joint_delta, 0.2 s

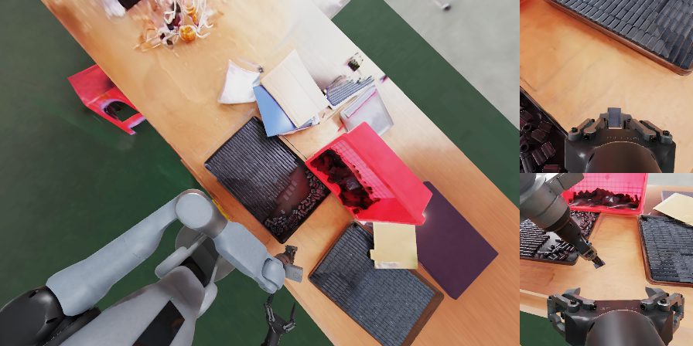R joints -117 70 69 135 26 -29 -29, 299 -329 105, 78 22 -59, 26 -96 -1, 103. L joints 164 91 -105 -81 -117 31 -46, 454 -255 14, 33 -36 -87, -74 -67 0, 20. Camera 516 109 829, 7 6 -100, 76 -65 1

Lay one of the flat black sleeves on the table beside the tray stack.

L520501481508517512494494
